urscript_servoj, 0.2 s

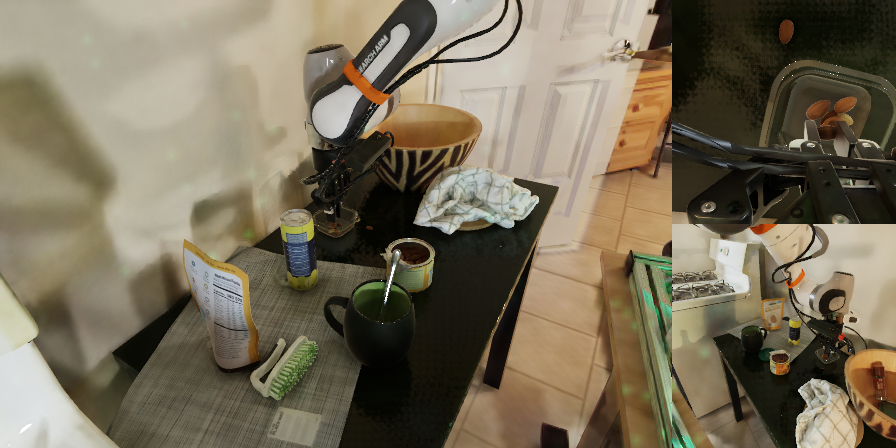R joints -16 43 3 -96 -4 140 -7, 662 -149 38, 0 -1 -100, 7 100 -1, 19. Camera 302 575 540, 37 -75 -55, -91 -41 -5
servoj([-0.2722, 0.7480, 0.0572, -1.6797, -0.0702, 2.4449, -0.1157])
rq_move(201)

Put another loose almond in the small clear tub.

servoj([-0.2757, 0.7655, 0.0618, -1.6506, -0.0572, 2.4213, -0.1322])
rq_move(255)
